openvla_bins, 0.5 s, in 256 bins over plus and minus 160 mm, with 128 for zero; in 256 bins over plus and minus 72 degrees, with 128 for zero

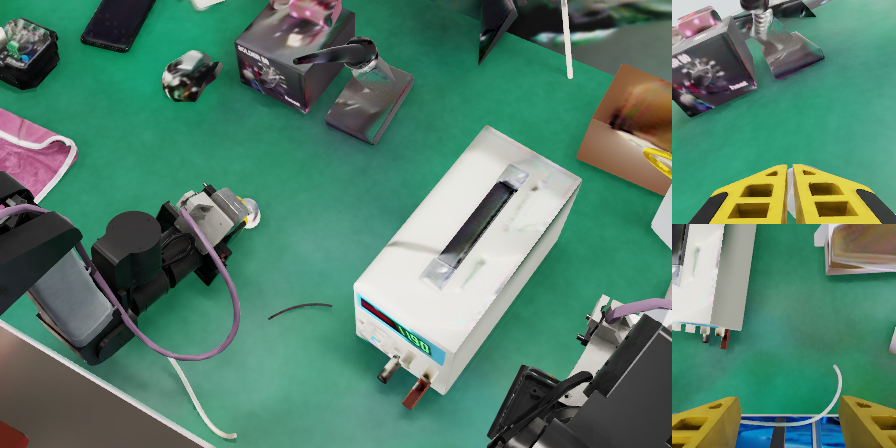R 182 155 639, 24 4 97, 87 43 -24, 52. L -126 -21 1033, 61 -55 57, 69 72 -4, 3. Camera 947, 0 -48 -88

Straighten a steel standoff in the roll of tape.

128 128 128 128 128 128 140 128 127 129 129 128 128 0
